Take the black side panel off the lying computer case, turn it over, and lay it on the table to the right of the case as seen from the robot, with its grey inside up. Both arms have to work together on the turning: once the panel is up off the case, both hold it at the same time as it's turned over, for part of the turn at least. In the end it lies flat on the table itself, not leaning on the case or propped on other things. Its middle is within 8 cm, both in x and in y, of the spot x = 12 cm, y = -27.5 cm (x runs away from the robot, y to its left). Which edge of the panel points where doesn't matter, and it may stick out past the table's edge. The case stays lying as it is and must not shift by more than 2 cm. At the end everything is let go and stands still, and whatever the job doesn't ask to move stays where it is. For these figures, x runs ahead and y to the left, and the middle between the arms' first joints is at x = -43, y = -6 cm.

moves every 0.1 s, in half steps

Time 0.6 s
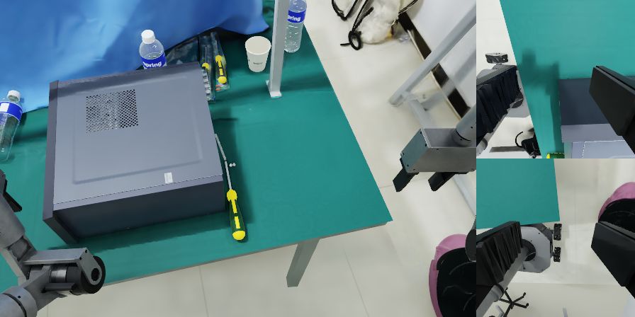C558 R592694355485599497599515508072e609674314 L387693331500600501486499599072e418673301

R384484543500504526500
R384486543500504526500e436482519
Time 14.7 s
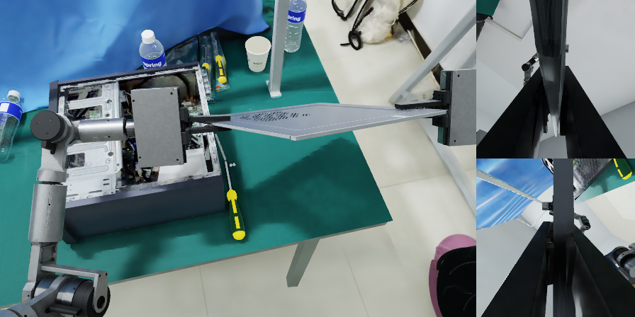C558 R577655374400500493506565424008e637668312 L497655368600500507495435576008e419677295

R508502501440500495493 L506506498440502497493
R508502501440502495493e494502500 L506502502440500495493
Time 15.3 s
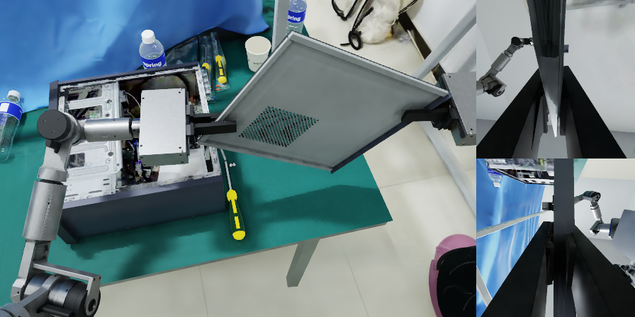C558 R580656374400500493507500400008e637667313 L500656368600500507493500600008e415676296

R508502501442500495493 L506502500442502497493
R508502501440500495493 L508500501440500495493
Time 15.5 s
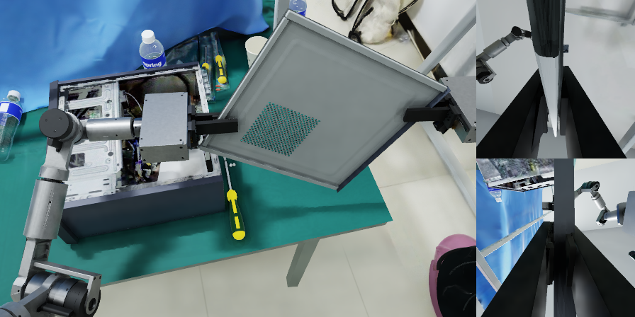C558 R581656374400500493507477403008e638667313 L501656368600501507493523597008e415676296

R508500501440500495493 L510500501440500495493e482498505
R508500501440500495493 L508502501440500495493e473498506
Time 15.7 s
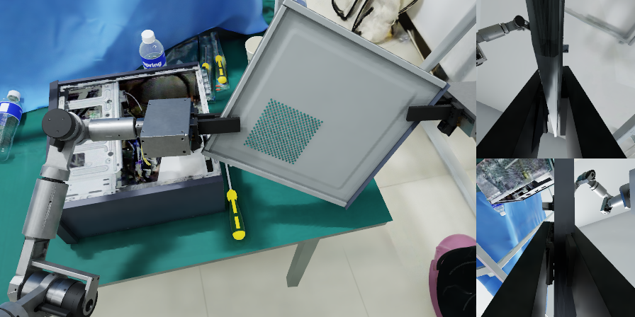C558 R582656374400500493506455411008e638667313 L502656368600500507494545589008e413676297

R508502501446500496493 L506504500446500498493
R508502501452500496493 L506502500454500496493
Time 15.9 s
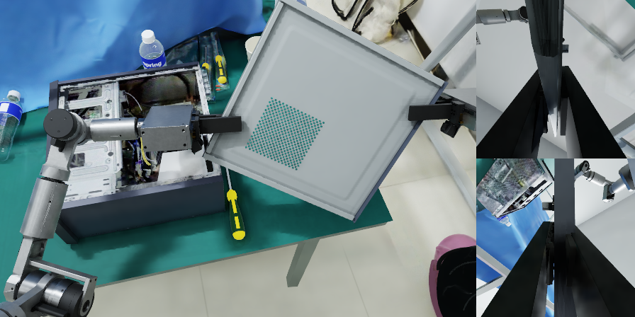C558 R582656374400500493505438422008e639666313 L502656368600500507495562578008e412676297

R504502498470500498493 L504500500470500498493
R502502498482500499493e492504501 L502500500482500499493e473496506
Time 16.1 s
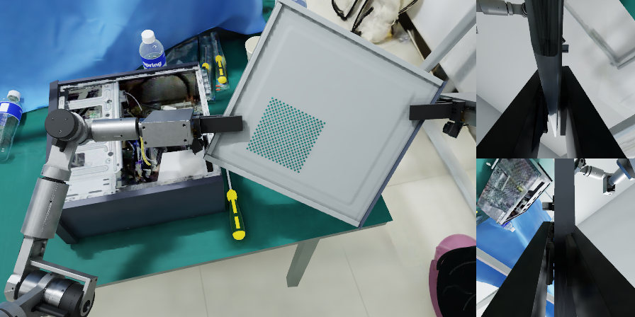C558 R583656374400500493505431428008e639666313 L503656368600500506495569572008e412676297

R502500500492500499493e492502501 L502500500492500499493e473496506
L500504496
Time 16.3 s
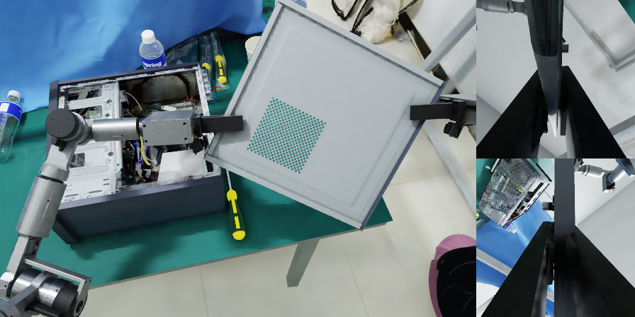C558 R583656374400500493505429430008e638667313 L503656368600500506495571570008e409675298

hold
hold
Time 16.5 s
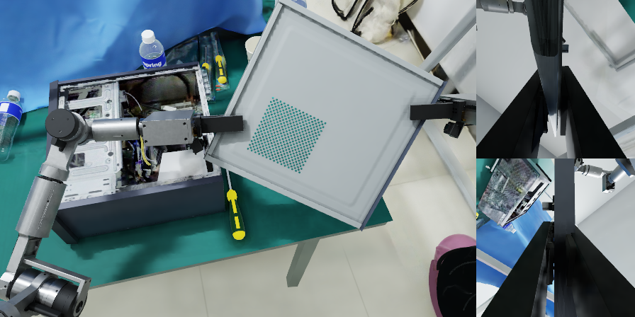C558 R583656374400500493505429430008e638667313 L503656368600500506495571570008e409675298

hold
L500500502498500500528
L500500502498500500528
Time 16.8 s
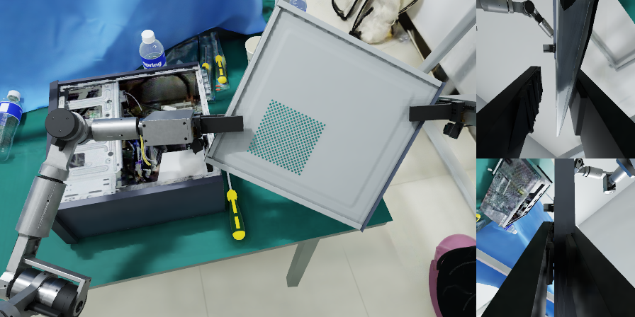C558 R583657374400501493504429430008e638667313 L503656368600501507495571571030e409675298

L500500500500500500510
hold
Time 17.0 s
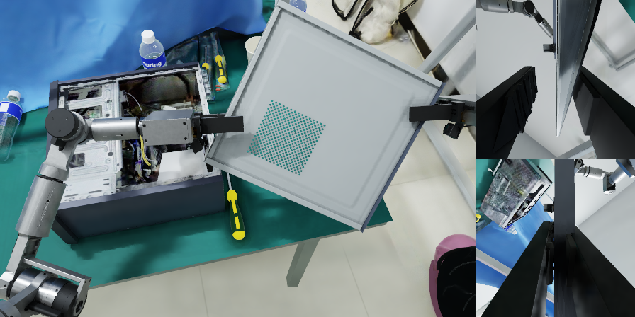C558 R583657374400501493504429430008e638667313 L503656368600501506495571571035e409675298

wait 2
L480498498
L460496497
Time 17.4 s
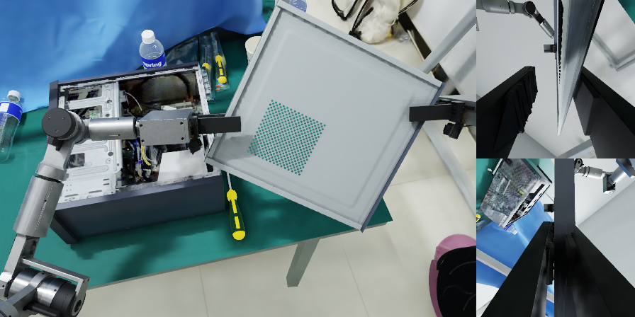C558 R583657374400501493504429430008e638667313 L500655368600501506495571571035e407675298

R506508496496508500493 L434492497
R513518491492514499493 L412490495e432500493
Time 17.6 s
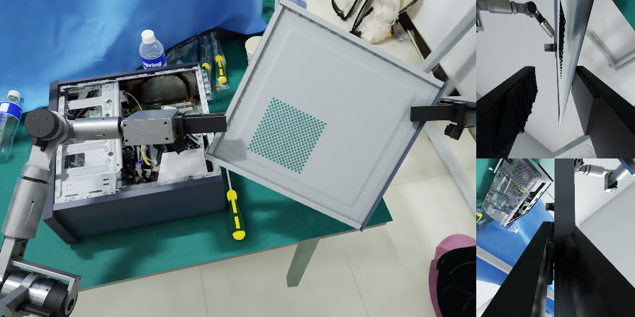C558 R584657373400501496502428431008e639668310 L492654367600500506495571571035e402676297

R528542478482524501493 L414490497e430496493
R538562475474538502493 L418492494
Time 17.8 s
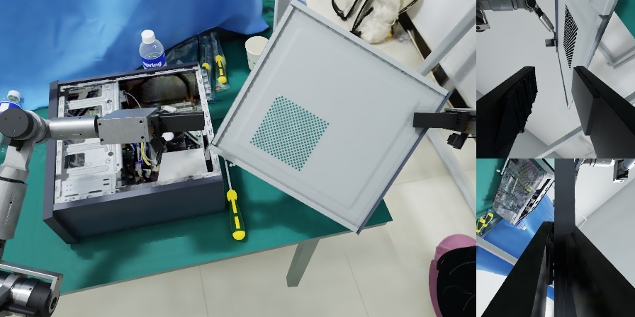C558 R587662371400501508494423437008e640673300 L483653367600501506495571571035e395675296

R539572469470540504493 L434494495
R533580466467538505493 L450496498
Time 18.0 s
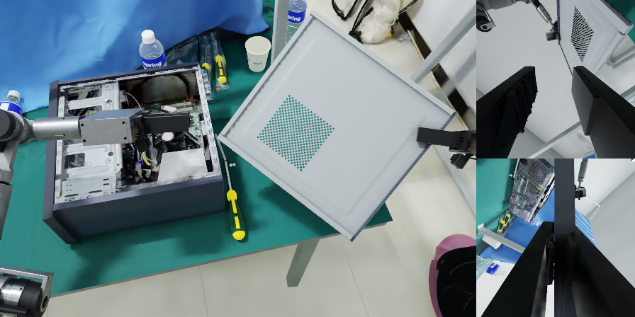C558 R591670368403501523486416448008e639678286 L477652366600501506495571571035e392675295

R528582470467538509493 L466498499
R522584474465534513493 L480498500
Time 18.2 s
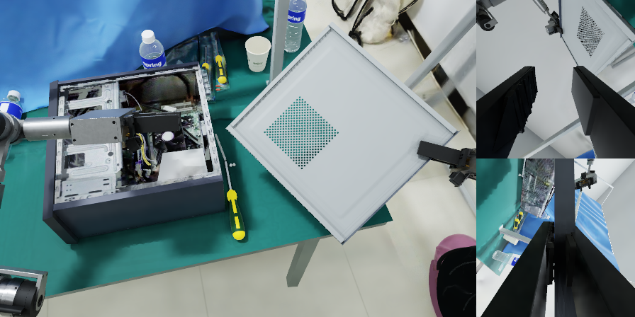C558 R594679366407501537484409461008e636681274 L474652366600501507495571570035e389675295

R516590475465530515493 L492498499e474492500
R512596477463530517493 Le472492500
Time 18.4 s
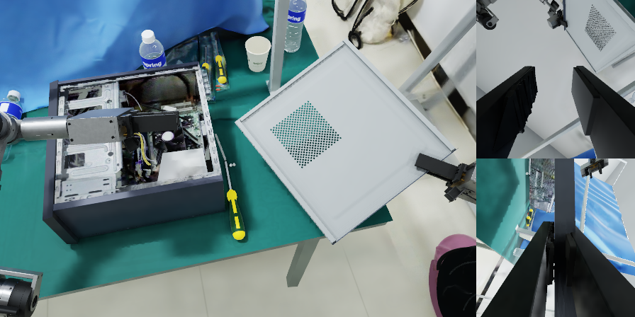C558 R596688364412501548485404475008e631683265 L473651366600500507495571570035e387674295

R507600483462524521493 L498504498
R505600488464518523493
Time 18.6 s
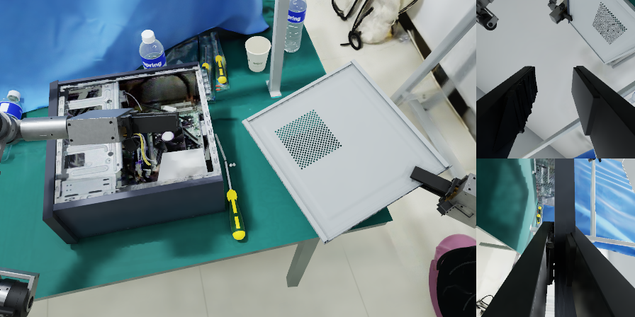C558 R596699363416502555491401490008e627684261 L473651366600500506495571570035e386674295

R503602492472512520493
R500600496481506513493
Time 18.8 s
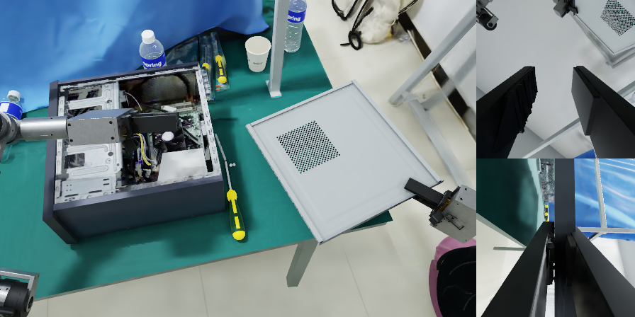C558 R597711362419502558498400500008e625684261 L473651366600500506495571571035e386673295

R498590500489502507493 Le476490502
R498576500 Le470488502
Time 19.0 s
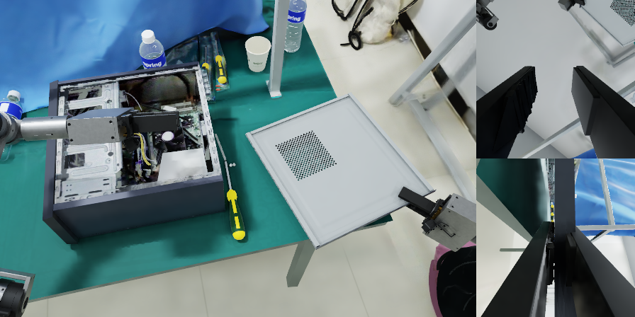C558 R596720361419502559500400503008e626685264 L473651366600500506495571571035e384673295

R498550500 L500504498
R500530502
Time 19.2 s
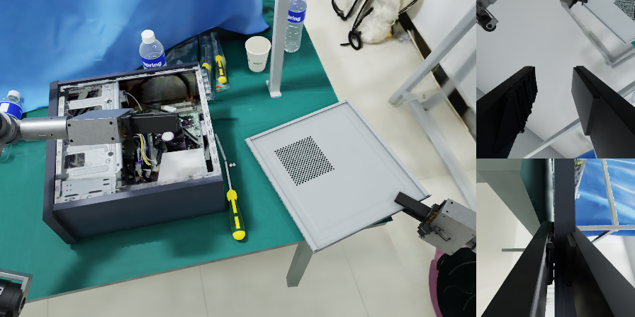C558 R596725361419502559500400503008e626685267 L473652366600501506495571571035e383672295

R500520502
R498518500 Le470486504
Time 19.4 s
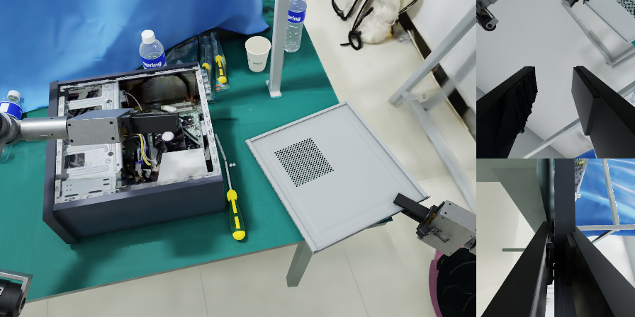C558 R596727361419502559499400502008e627684269 L473651366600500506495571571035e382672295

R498514500 Le468484503
R500510500 L498504500
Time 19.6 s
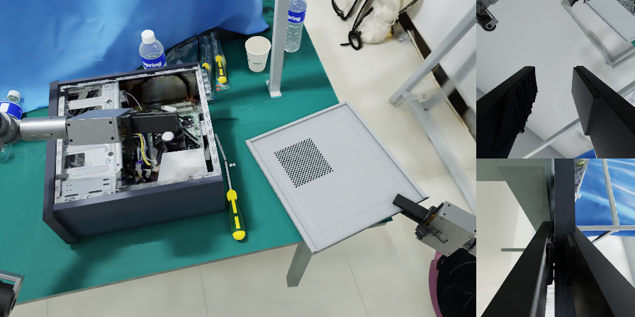C558 R596728361419501559500400501008e627684270 L473651366600501506495571571035e380671295

R500508500
R498508500
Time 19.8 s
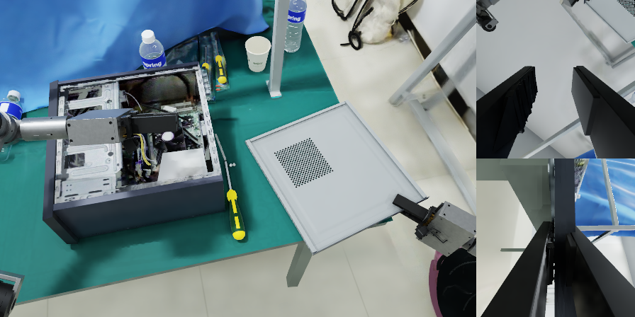C558 R596728362419501558500400501008e627684271 L473651366600501506495571571035e380671296

R498504500 Le478486502
Le480488502
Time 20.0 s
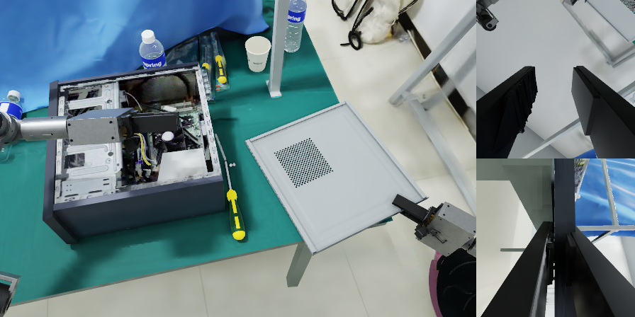C558 R596728362419501558500400501008e627684271 L473651366600500506495571571035e378670296

hold
hold
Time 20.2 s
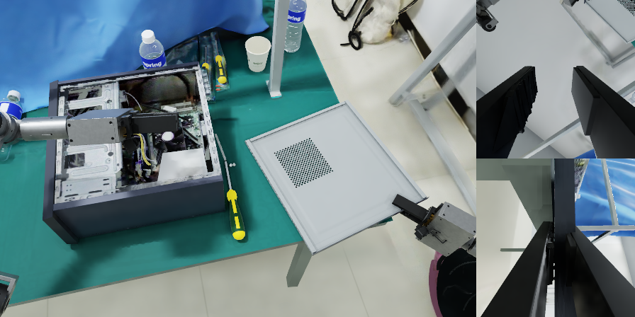C558 R596728362419501558500400501008e627684271 L473651366600501506495571571035e378670296

R500502498498498500528
R500502498500498500528
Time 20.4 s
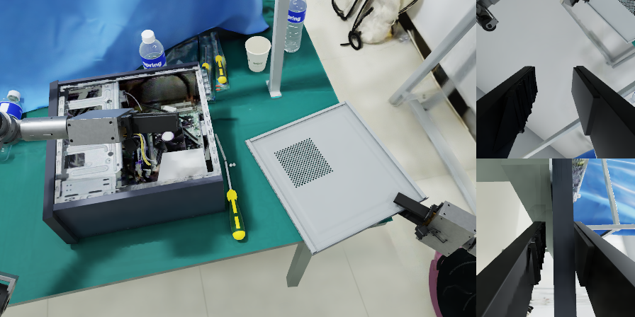C558 R597728362419501558500400502030e628684271 L473651366600500506495571571035e378670296

R500502500502500498511
hold
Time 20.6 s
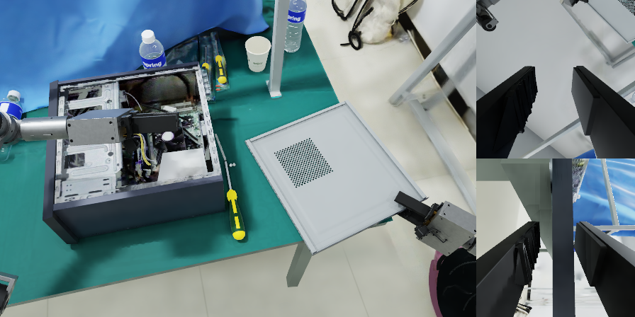C558 R596728362419501558500400501035e628684272 L473651366600500506495571571035e377669296

hold
hold
R511500491
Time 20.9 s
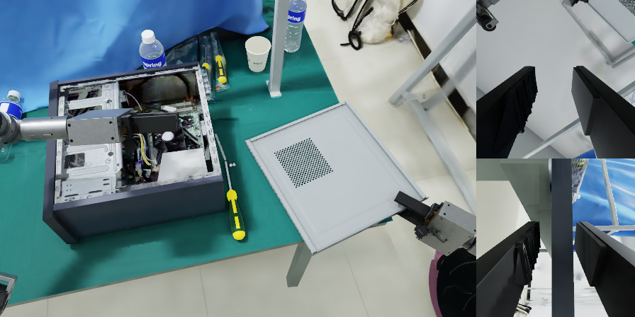C558 R597728362418501558500400501035e628684272 L473651366600500506495571571035e377669296

R523500482
R551496464
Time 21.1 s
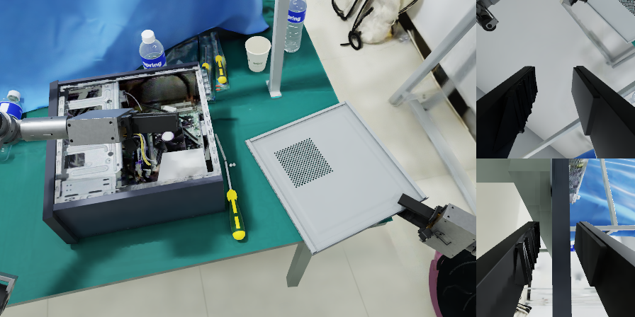C558 R600728359418500558500400501035e630684271 L473651366600500506495571571035e377669296

R574494448
R574474450
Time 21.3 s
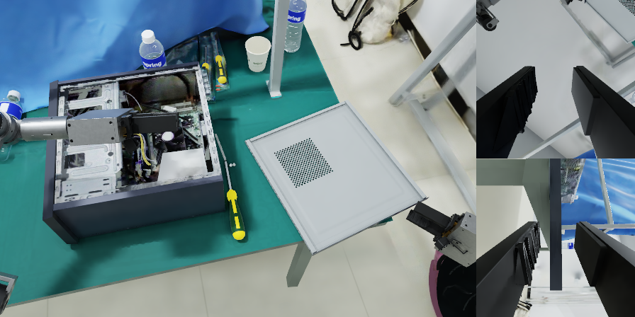C558 R608726353418500558500400501035e634682268 L473651366600500506495571571035e377669296

R566450455
R543458467
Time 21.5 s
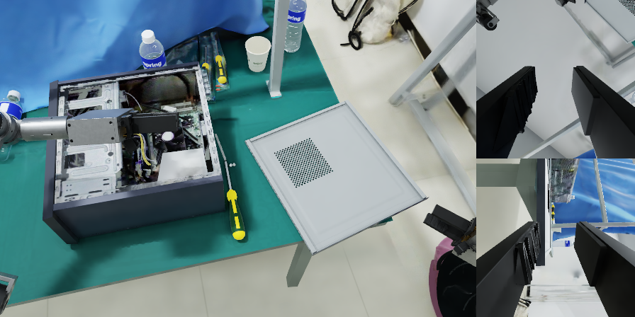C558 R614721349419501558500400501035e636681263 L473651366600500506495571571035e377669296

R526474480
R511488491
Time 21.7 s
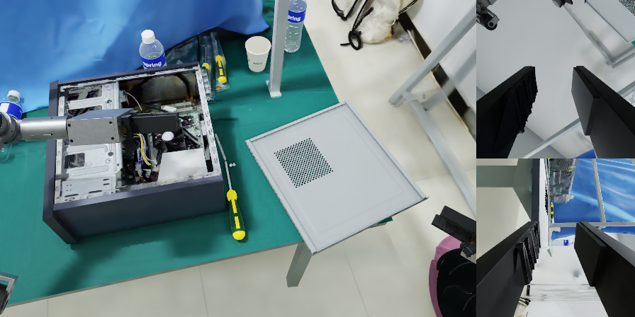C558 R616718348418501558500400501035e637680261 L473651366600500506495571571035e377669296

hold
hold
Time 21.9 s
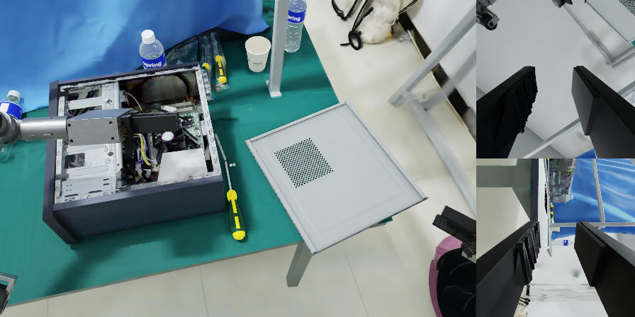C558 R616718347418501558500400501035e637680260 L473651366600500506495571571035e377669296

hold
hold
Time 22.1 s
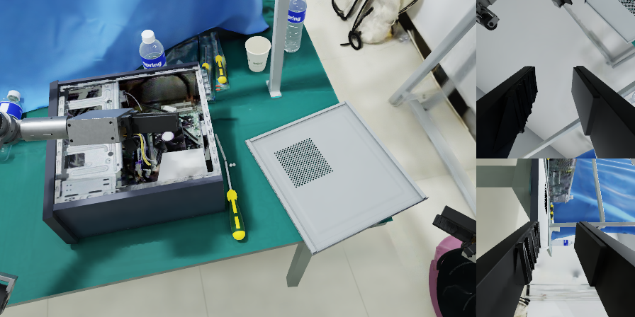C558 R616718347418501558500400501035e637680260 L473651366600500506495571571035e377669296

hold
hold
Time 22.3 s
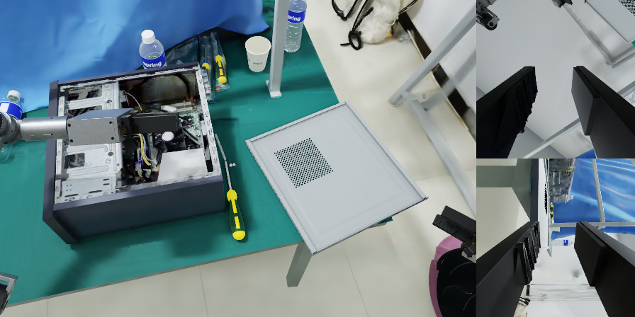C558 R616718347418501558500400501035e637680260 L473651366600500506495571571035e377669296

hold
hold
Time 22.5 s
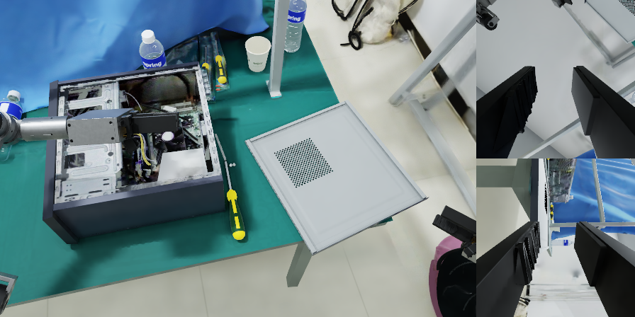C558 R616718347418501558500400501035e637680260 L473651366600500506495571571035e377669296

hold
hold
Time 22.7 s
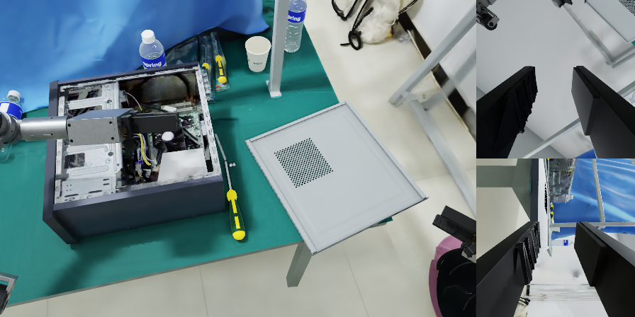C558 R616718347418501558500400501035e637680260 L473651366600500506495571571035e377669296

hold
hold
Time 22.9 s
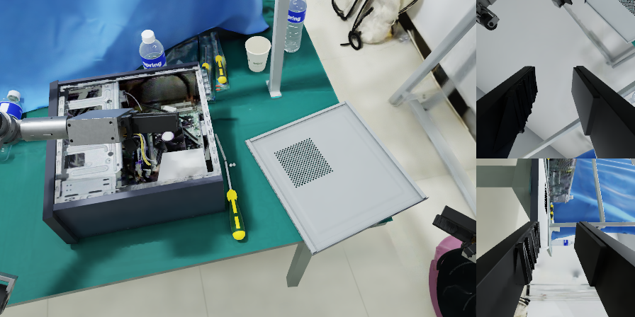C558 R616718347418501558500400501035e637680260 L473651366600500506495571571035e377669296

done
